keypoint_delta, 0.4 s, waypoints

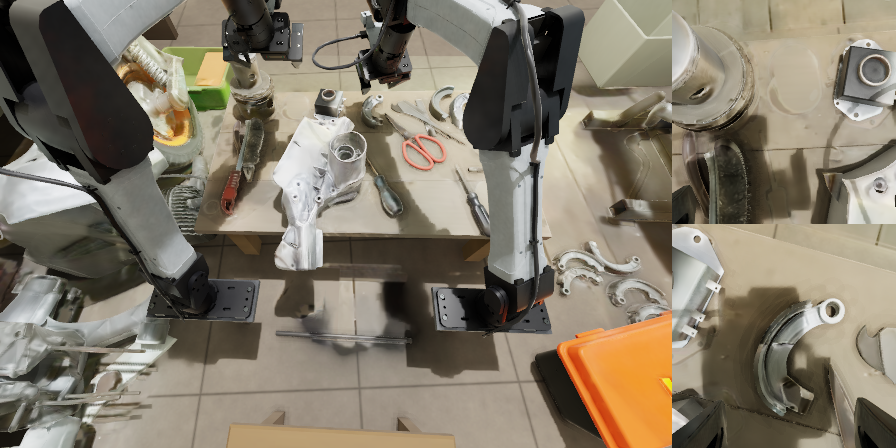R 87 447 576, -9 94 34, 96 0 27, 63. L -136 352 533, 1 89 45, 100 1 -4, 97. Camera 551, -2 90 43, 100 2 0

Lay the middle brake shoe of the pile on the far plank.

R549494444491492543553492501 L500499501505501498496501498
